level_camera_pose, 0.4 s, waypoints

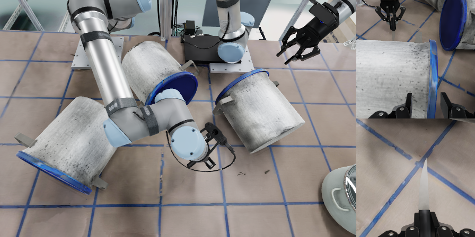R 135 710 249, 29 93 24, 63 0 -78, 17. L 421 493 553, -61 73 -32, -51 -6 86, 41. Camera 795, 5 87 49, 100 -6 0
R534678312529593524563500422017 L605623388439573468449494586041

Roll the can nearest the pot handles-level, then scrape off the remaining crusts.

R526691312529591531573500431000 L605623388439573468449494586040
